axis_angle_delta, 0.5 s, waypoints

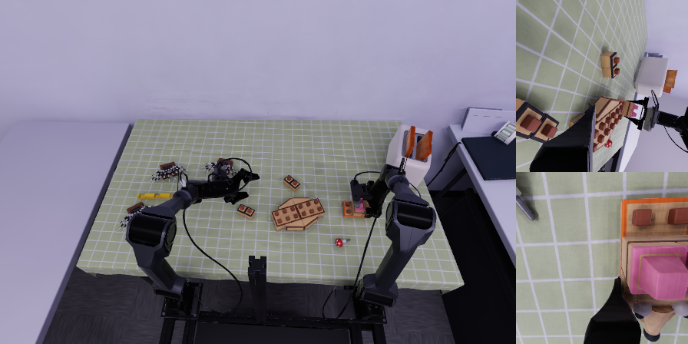R 328 -358 32, 0 8 -100, 100 -4 -1, 63. L 353 85 139, 41 -76 -50, 25 -43 87, 91. Camera -195 18 1016, 57 4 -82, 3 -100 -2

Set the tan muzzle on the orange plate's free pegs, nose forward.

right position: 0.1 -0.1 -0.2; rotation: 0.56 0.83 -0.01 0.7; gripper: 7.7
left position: 0.0 0.0 0.0; rotation: -0.56 0.83 0.03 0.1; gripper: 9.1
